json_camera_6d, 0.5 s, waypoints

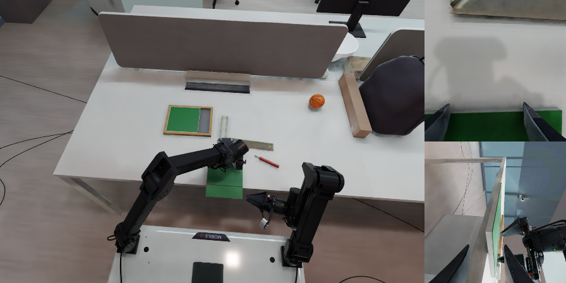R 158 239 944, -95 -20 26, -11 -55 -83, 40. L 56 96 1019, 2 15 99, 100 6 -3, 80. Camera 934, 1 -53 -85
{"right": {"position": [0.158, 0.239, 0.944], "rotation": [-0.306, 0.811, -0.498, -0.109, -0.550, -0.828], "gripper": 0.040}, "left": {"position": [0.056, 0.096, 1.019], "rotation": [0.068, -0.986, 0.149, 0.997, 0.064, -0.034], "gripper": 0.080}}

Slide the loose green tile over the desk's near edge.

{"right": {"position": [0.158, 0.239, 0.944], "rotation": [-0.306, 0.811, -0.499, -0.109, -0.550, -0.828], "gripper": 0.041}, "left": {"position": [0.054, 0.105, 1.020], "rotation": [0.066, -0.984, 0.165, 0.998, 0.064, -0.020], "gripper": 0.080}}
